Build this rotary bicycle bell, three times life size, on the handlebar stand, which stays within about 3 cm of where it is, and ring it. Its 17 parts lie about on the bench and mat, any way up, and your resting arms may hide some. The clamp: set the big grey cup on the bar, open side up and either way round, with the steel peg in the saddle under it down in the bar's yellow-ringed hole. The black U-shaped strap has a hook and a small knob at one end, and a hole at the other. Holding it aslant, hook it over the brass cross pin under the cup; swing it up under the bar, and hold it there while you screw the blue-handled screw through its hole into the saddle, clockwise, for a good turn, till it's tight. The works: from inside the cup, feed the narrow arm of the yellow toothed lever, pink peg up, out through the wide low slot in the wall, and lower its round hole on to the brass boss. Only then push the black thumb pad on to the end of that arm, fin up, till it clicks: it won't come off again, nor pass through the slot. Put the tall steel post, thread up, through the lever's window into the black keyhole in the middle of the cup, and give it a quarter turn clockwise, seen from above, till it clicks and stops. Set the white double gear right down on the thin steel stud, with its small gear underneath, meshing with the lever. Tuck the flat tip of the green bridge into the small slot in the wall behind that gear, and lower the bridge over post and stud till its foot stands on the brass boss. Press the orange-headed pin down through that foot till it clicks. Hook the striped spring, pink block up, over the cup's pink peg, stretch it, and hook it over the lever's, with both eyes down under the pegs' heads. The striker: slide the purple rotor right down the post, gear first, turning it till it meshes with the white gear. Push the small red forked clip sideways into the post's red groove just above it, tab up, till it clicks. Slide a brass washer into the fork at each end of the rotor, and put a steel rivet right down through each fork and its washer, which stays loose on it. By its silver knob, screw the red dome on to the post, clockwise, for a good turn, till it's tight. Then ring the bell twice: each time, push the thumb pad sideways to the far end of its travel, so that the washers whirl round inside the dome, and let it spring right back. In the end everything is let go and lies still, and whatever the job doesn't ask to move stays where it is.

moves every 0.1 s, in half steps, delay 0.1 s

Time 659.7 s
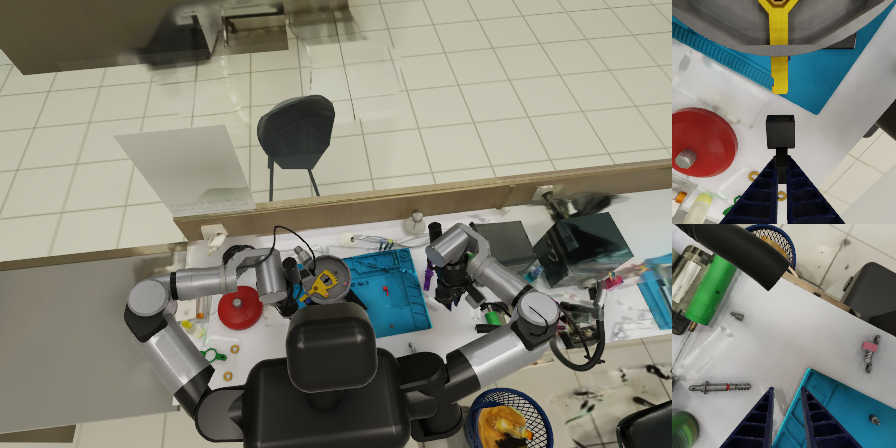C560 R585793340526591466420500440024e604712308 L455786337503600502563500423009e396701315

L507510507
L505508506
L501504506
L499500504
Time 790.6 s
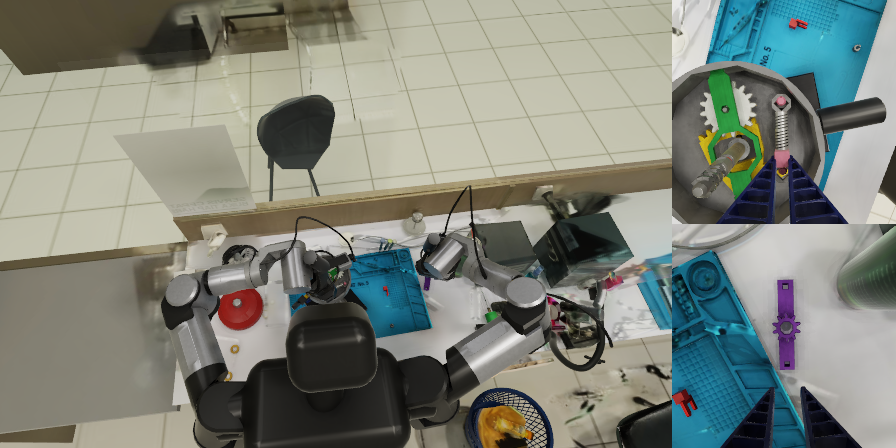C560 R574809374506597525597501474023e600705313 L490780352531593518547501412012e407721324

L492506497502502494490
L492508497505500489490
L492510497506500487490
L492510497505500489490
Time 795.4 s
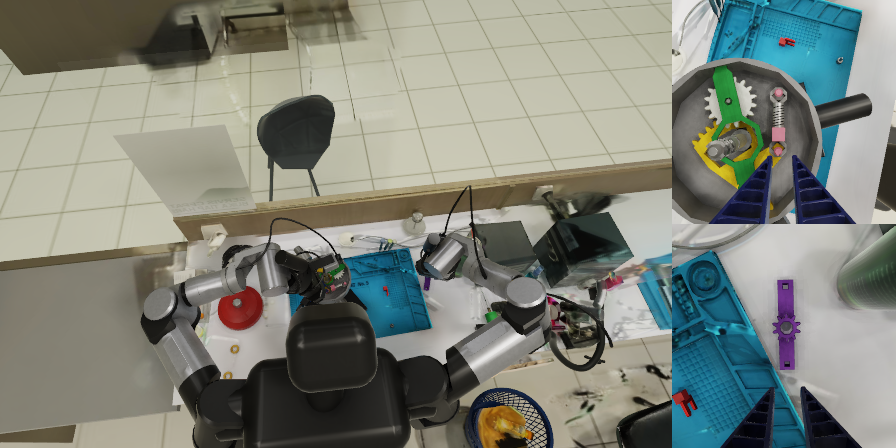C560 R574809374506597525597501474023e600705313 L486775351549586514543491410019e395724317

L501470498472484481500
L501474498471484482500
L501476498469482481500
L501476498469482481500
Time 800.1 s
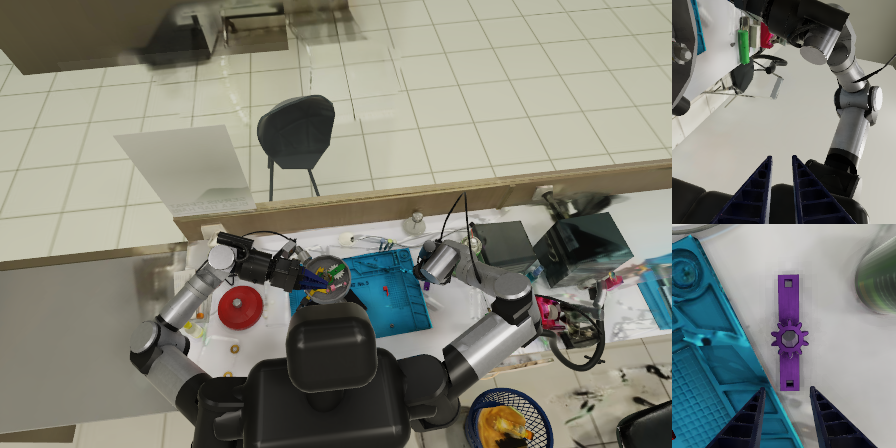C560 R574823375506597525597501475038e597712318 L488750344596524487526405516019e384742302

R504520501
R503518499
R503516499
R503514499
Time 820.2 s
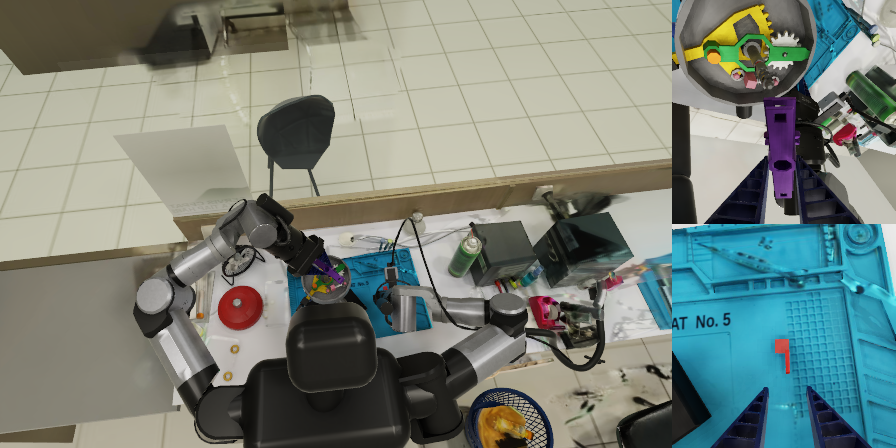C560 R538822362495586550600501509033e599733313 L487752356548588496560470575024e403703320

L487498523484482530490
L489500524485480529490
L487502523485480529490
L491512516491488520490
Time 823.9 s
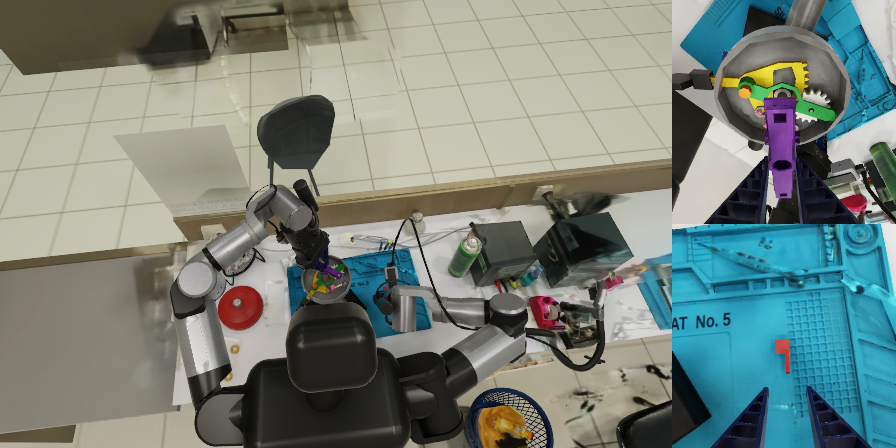C560 R538822362495586550600501509033e599733313 L485762362523597488550499587024e421700326

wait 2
L500512500
L500522500
L499526497
L501526498
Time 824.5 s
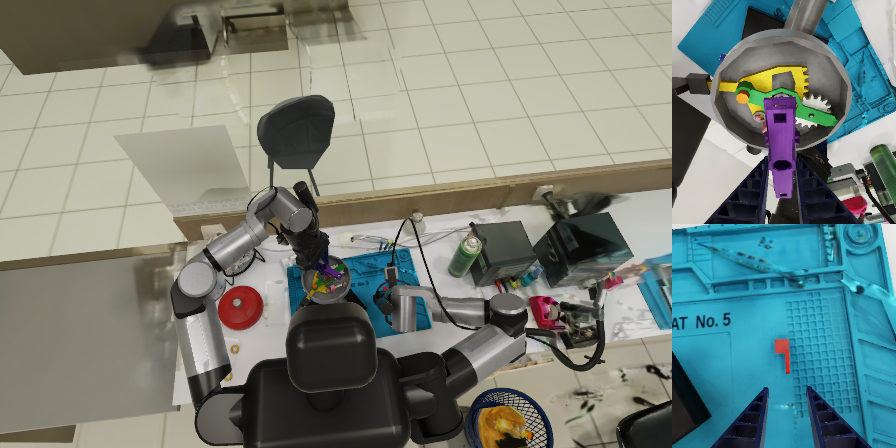C560 R538822362495586550600501509033e599733313 L485765362523597488549499587024e420701326

L500526500
L501526498
L498526499
L498526499
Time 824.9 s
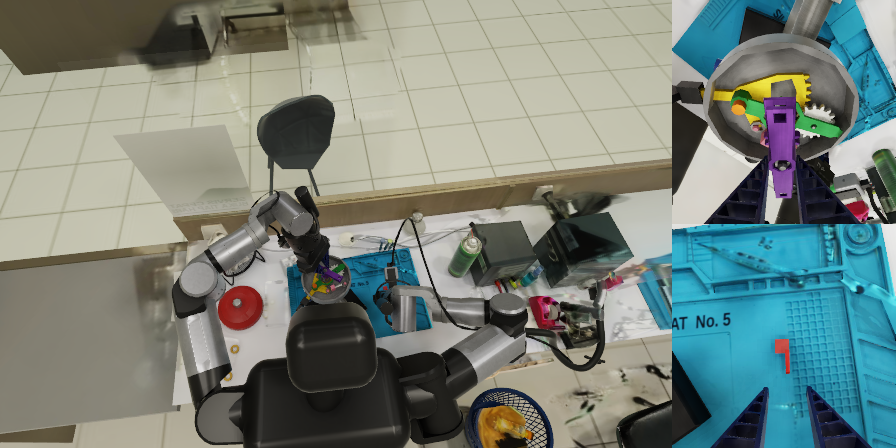C560 R538822362495586550600501509033e599733313 L485771362523597488549499587024e420704327

L500526500
L500526500
L498516499
L498514499
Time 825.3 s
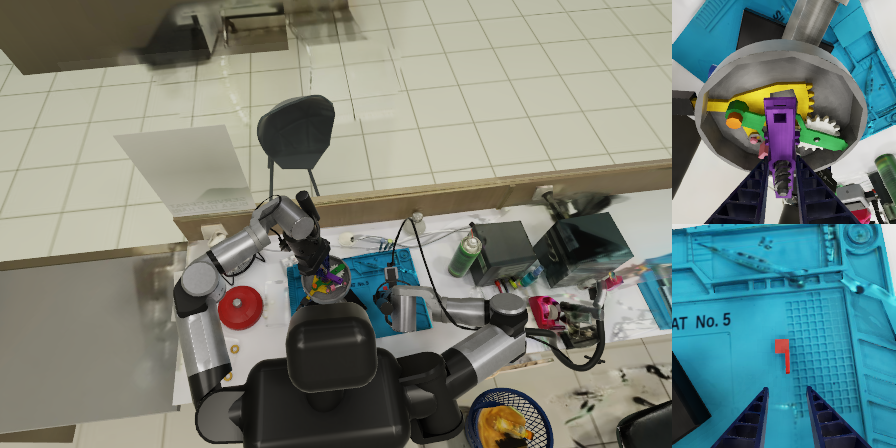C560 R538822362495586550600501509033e599733313 L485775362523597488549499587024e420705327

L500514500
L498516499
L498512499
L500508500500512500490
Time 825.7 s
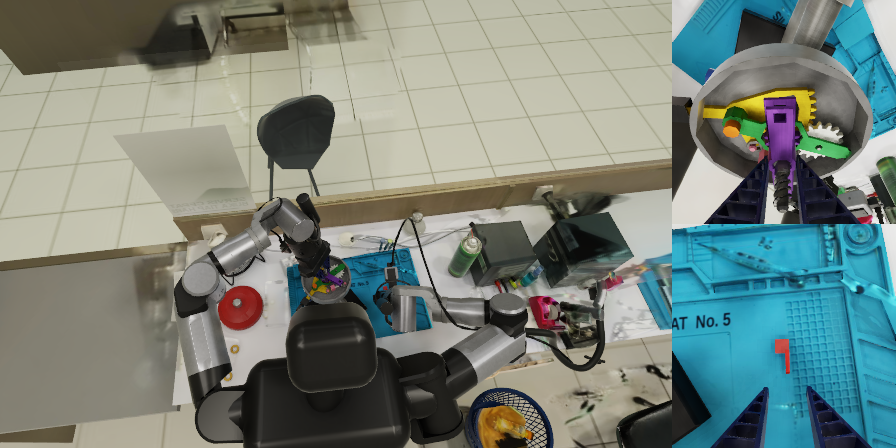C560 R538822362495586550600501509033e599733313 L485777362523597488549499587024e420707327

L499506502500522500490
L499504502500530500490
L499500502500534500490
L500500500502536501490
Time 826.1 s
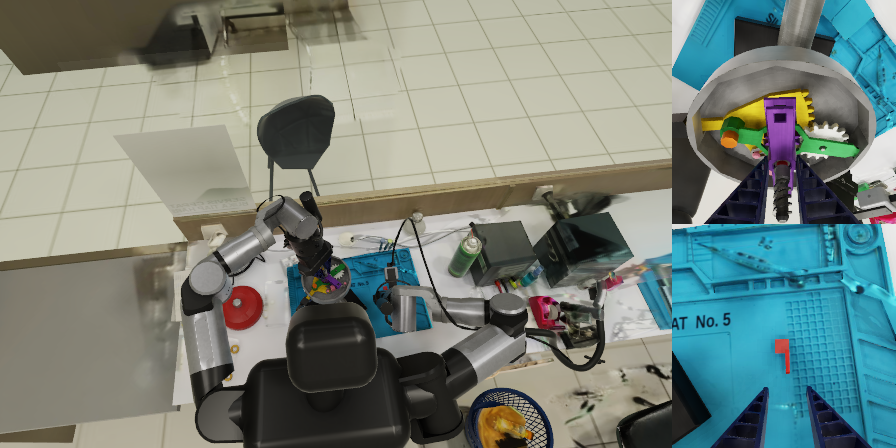C560 R538822362495586550600501509033e599733313 L485779362520597484567498574024e424708328

L499498502502536501490
L499498502502536501490
L501498503500536500490
L501498503499536502490
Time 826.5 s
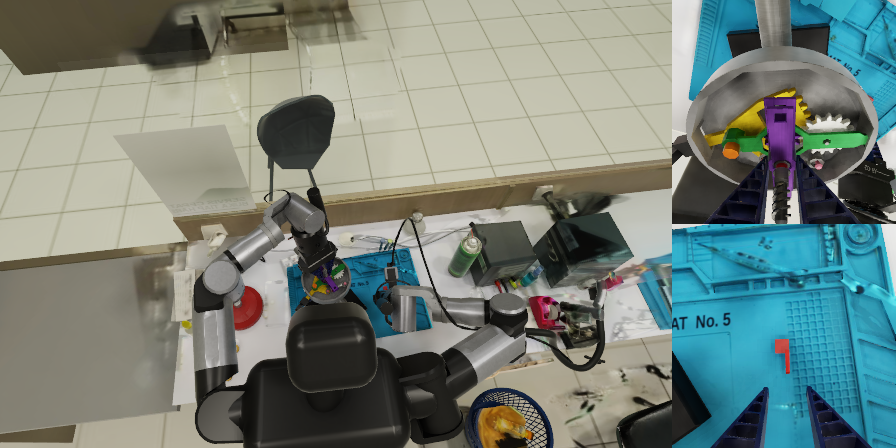C560 R538822362495586550600501509033e599733313 L485779362515597479585498552024e432710329

L501498503501536503490
L501500503502520501490
L501504503
L499504502
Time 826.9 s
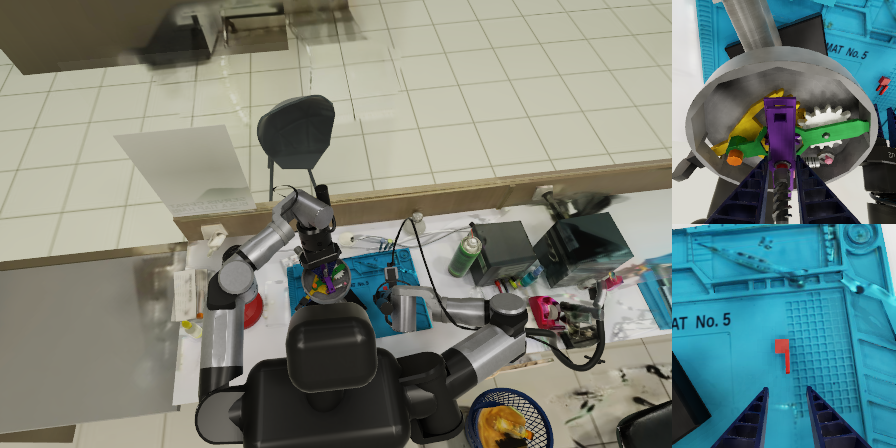C560 R538822362495586550600501509033e599733313 L485779362511597477593499538024e438710330

hold
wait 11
L499504502500500500516
L499504502500500500516
L500502500500500500514
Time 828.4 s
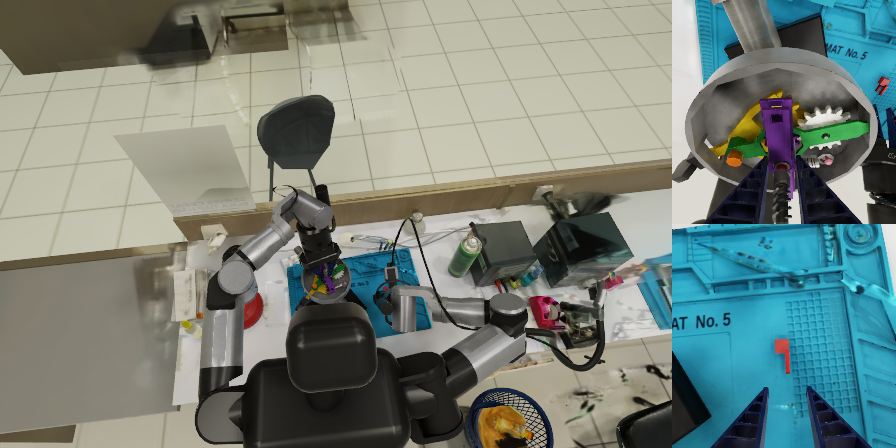C560 R538822362495586550600501509033e599733313 L485780362511597478592498538037e438710330

hold
hold
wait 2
L497464508
L493430514
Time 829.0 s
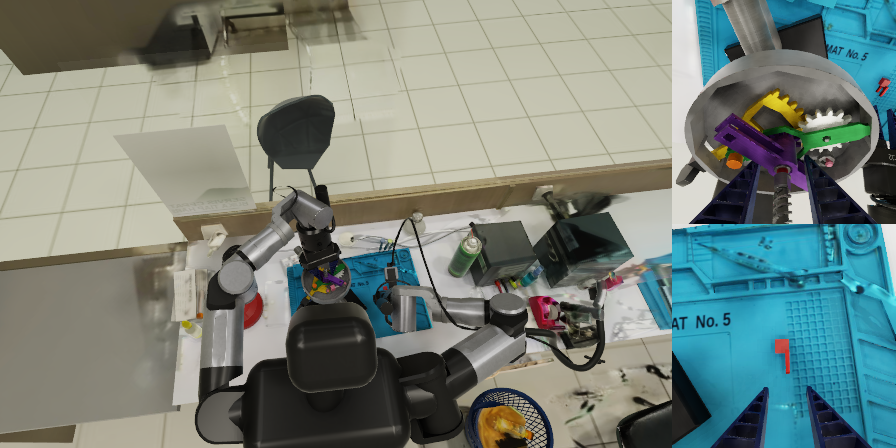C560 R538822362495586550600501509033e599733313 L484778362510597477593499538039e437709329

L501416520505492486500
L508422517507484476500
L507434512510484471500
L513444506509486470500
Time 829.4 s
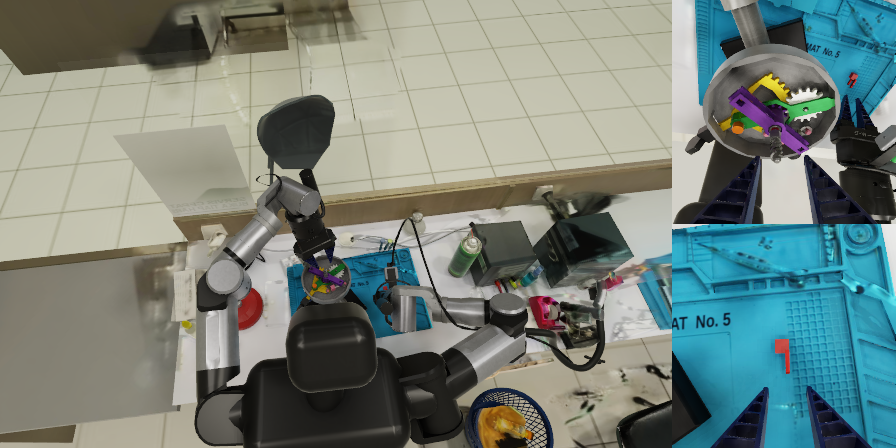C560 R538822362495586550600501509033e599733313 L485760366529595485586481547039e428703328

L514452507509484470500e424482484
L519456511509484470500e432486483
L519468515509484472500
L526474518509484470500
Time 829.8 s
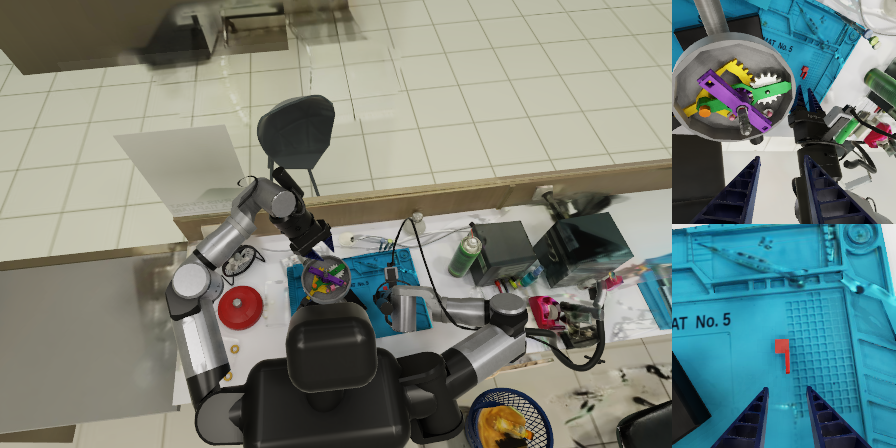C560 R538822362495586550600501509033e599733313 L490752370550586496573460555039e415702325

L531484521509484470500
L535490526509484470500
L536496525506486473500
L530498523504488476500
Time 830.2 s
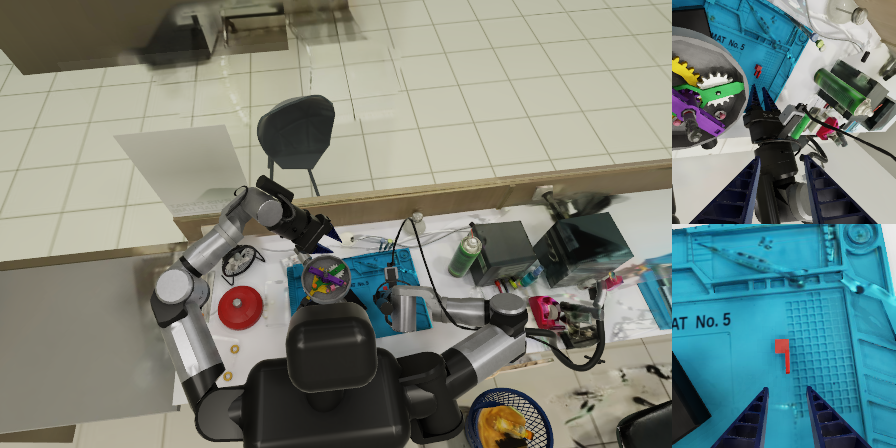C560 R538822362495586550600501509033e599733313 L496750375565576507559444559039e408705323

L525500520504490481500
L512500511502494489500
L512500508503496492500
L514498512504494491500
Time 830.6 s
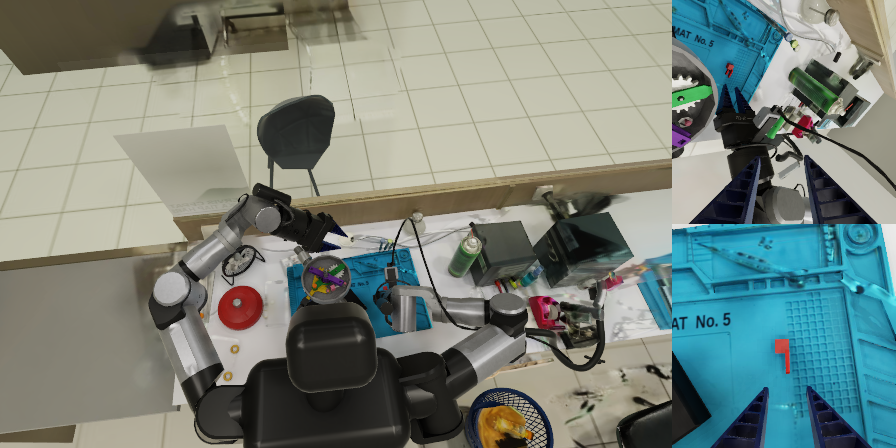C560 R538822362495586550600501509033e599733313 L501750378572568513549437560039e405709323

L510500510501494491500
L509500508501496491500
L509500508503496492500
L509500508502496494500
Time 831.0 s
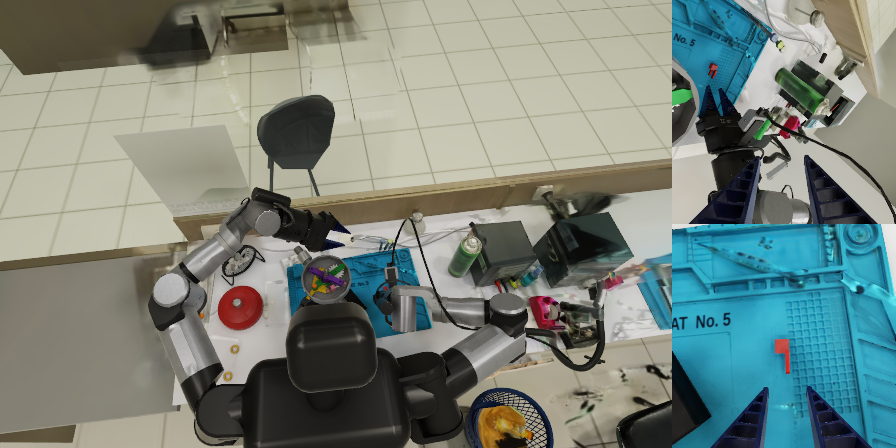C560 R538822362495586550600501509033e599733313 L503750380576563516543433561039e404711323

L509498508502496494500
L507500507502498494500
L504500501
hold
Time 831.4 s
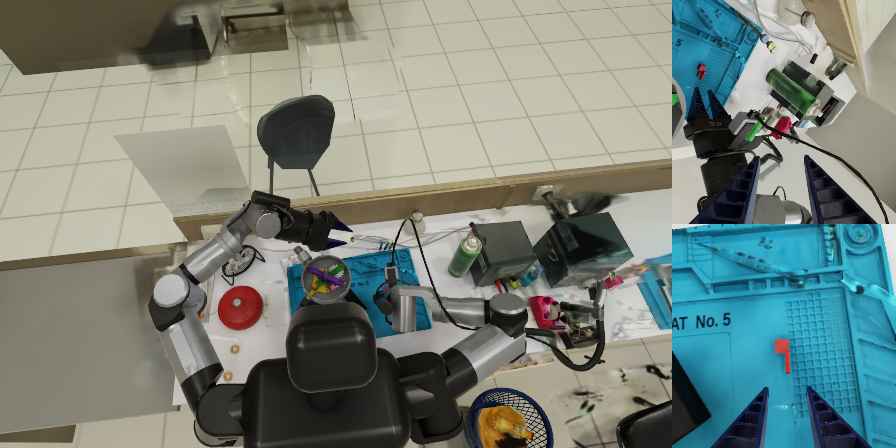C560 R538822362495586550600501509033e599733313 L504750381577561518540432561039e404712323

hold
hold
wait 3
R500500500500500500489
R500500500500500500489
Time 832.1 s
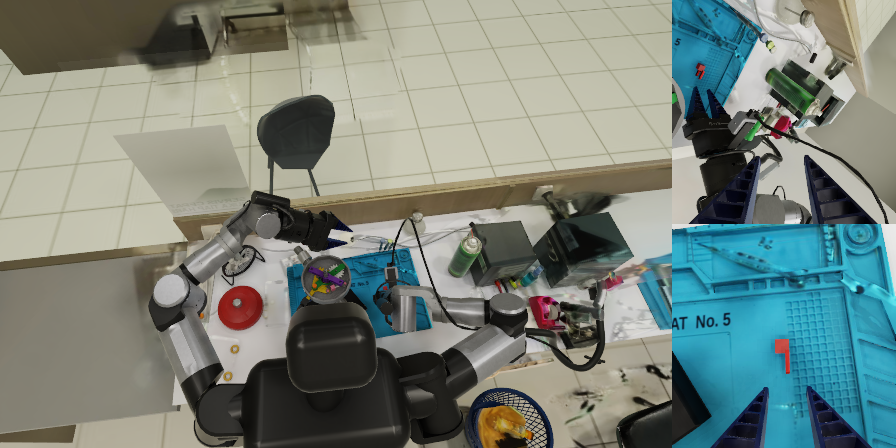C560 R538822362495586550600501509026e599733313 L504750381577561518540432561039e404713323

R500500500500500500494
hold
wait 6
R499520512e492512504
R497556532e482536509
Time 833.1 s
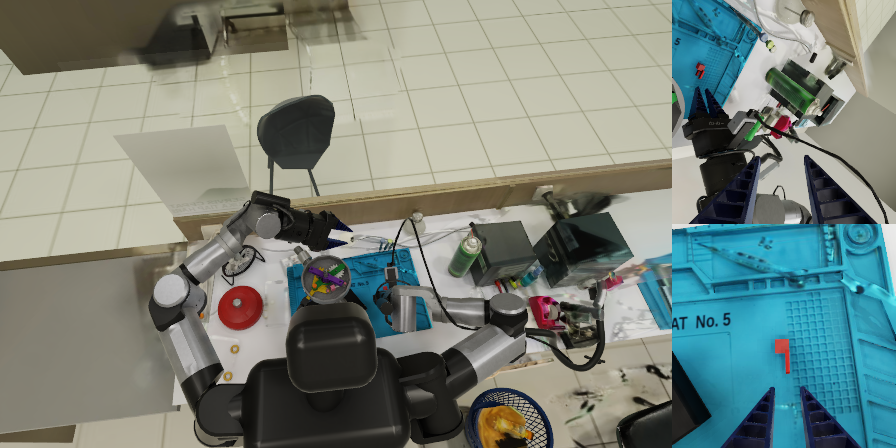C560 R538823363494586550600501509023e598735313 L504750381577561518540432561039e404713323

R502566536e479540510
R508540517e488522504
R507512505
hold
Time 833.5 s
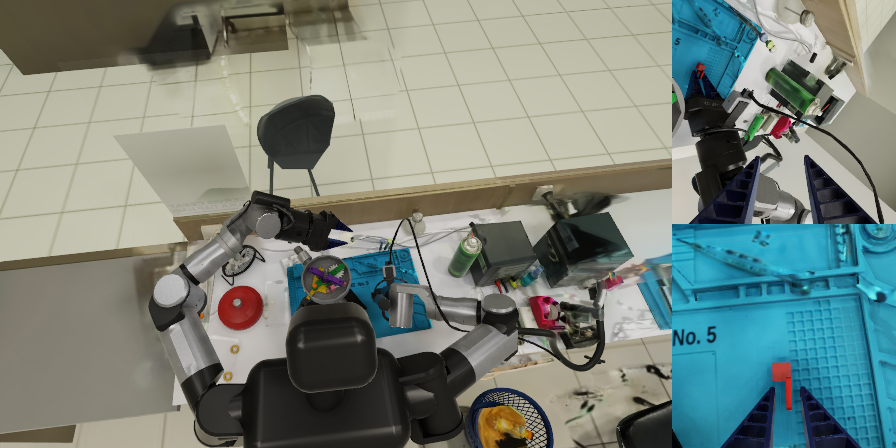C560 R538831368495586550600501509023e596739314 L504750381577561518540432561039e404713323

hold
hold
R501502498500500500478
R500500500500500500478
R500500500500500500490
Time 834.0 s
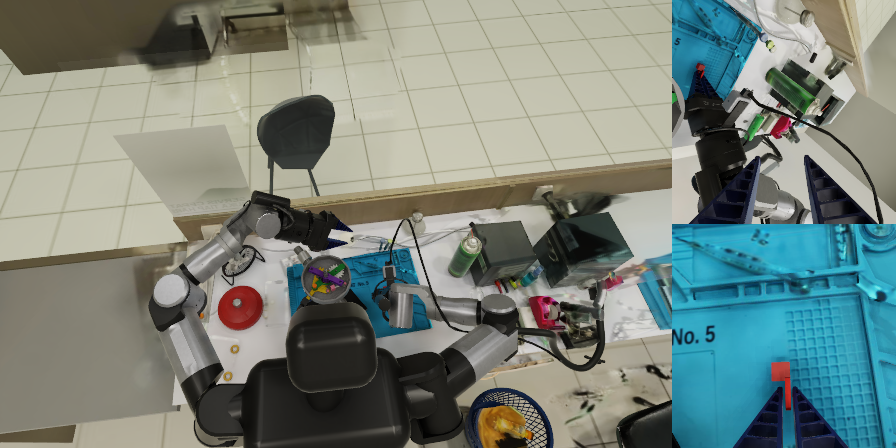C560 R538831368495586550600501509004e596739314 L504750381577561518540432561039e404713323

hold
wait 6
R499492502e502494501
R498472506496496502497e507476505
R496446509491494506497e514454505
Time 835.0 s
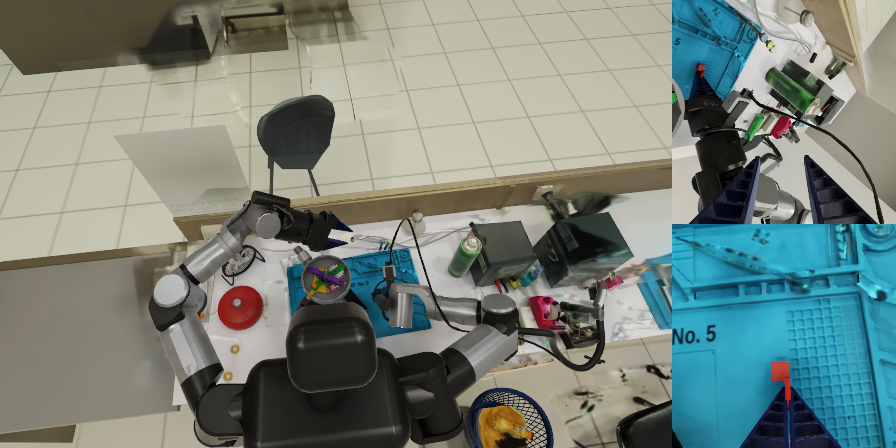C560 R538830367494588548599501510004e597736314 L504750381577561518540432561039e404713323

R489424517493492510497e515442503
R481418514495490511497e514440500
R482426509498492511497e511448498
R485448507500494507497e507466497
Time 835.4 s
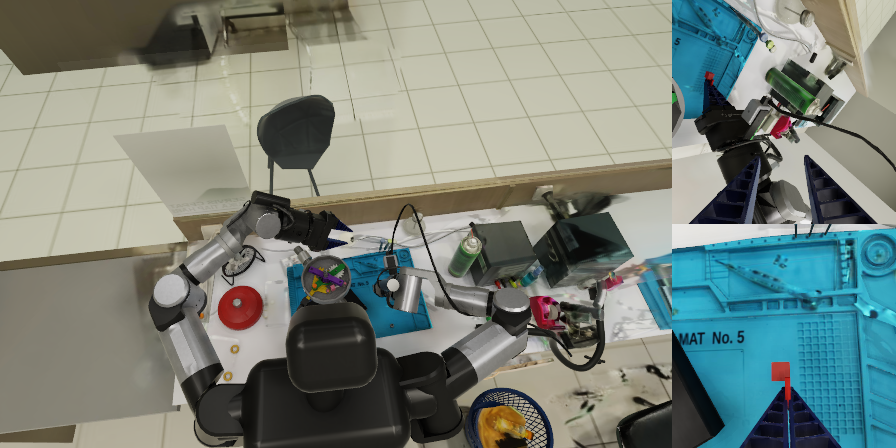C560 R535814369484589543598510516004e599727315 L504750381577561518540432561039e404713323

R493476503e503486499
R497492501
hold
hold
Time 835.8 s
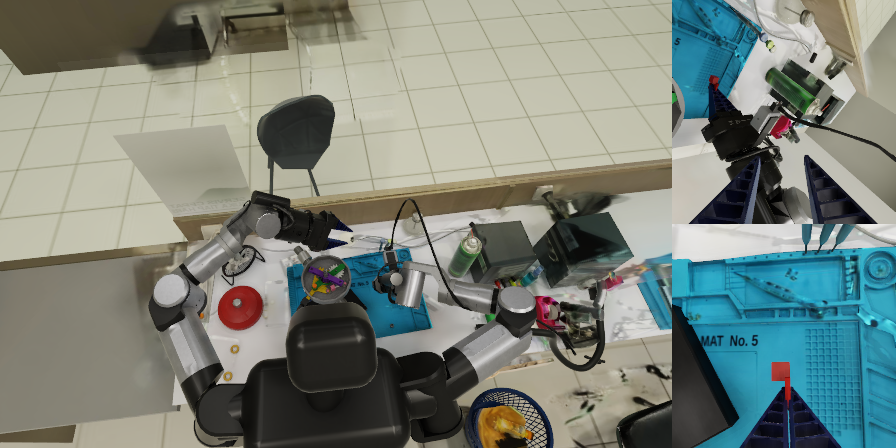C560 R534812369483589542598510517004e599724315 L504750381577561518540432561039e404713323

hold
R504498505e499500502
R514498515498502496497e495500507
R527498528494506491497e490500515
R533492540491506489497e483500522
R536486546486504488497e480500525
